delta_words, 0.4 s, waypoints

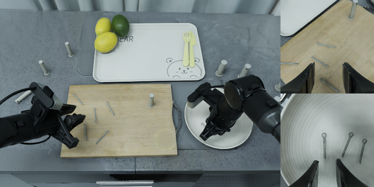R 207 666 285, -1 100 6, 72 -3 69, 20. L -162 566 277, 53 66 52, 70 0 -72, 31. Camera 705, 0 86 51, 100 1 0

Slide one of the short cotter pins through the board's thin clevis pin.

R left 10 down 24 away 6 tipnear 3 tipright 1 close 7 L right 0 tipaway 0 open 1
